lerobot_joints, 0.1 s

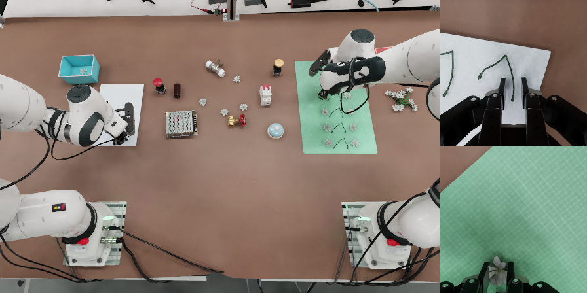R joints 20 24 -5 -128 4 152 -38, 528 -394 18, 0 0 -100, 75 -66 0, 22. L joints 10 5 -19 -164 5 169 66, 344 455 20, 0 0 -100, -99 -15 0, 22. Camera -53 25 1032, 33 3 -94, 0 -100 -3
{"right_j1.pos": 19.7, "right_j2.pos": 24.4, "right_j3.pos": -5.3, "right_j4.pos": -127.7, "right_j5.pos": 4.0, "right_j6.pos": 152.4, "right_j7.pos": -37.6, "right_grip.pos": 25, "left_j1.pos": 9.8, "left_j2.pos": 5.5, "left_j3.pos": -19.3, "left_j4.pos": -164.2, "left_j5.pos": 5.4, "left_j6.pos": 169.1, "left_j7.pos": 66.2, "left_grip.pos": 25}

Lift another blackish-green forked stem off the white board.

{"right_j1.pos": 19.7, "right_j2.pos": 24.4, "right_j3.pos": -5.3, "right_j4.pos": -127.7, "right_j5.pos": 4.0, "right_j6.pos": 152.4, "right_j7.pos": -37.6, "right_grip.pos": 0, "left_j1.pos": 10.5, "left_j2.pos": 5.4, "left_j3.pos": -19.4, "left_j4.pos": -164.3, "left_j5.pos": 5.1, "left_j6.pos": 169.0, "left_j7.pos": 66.9, "left_grip.pos": 24}
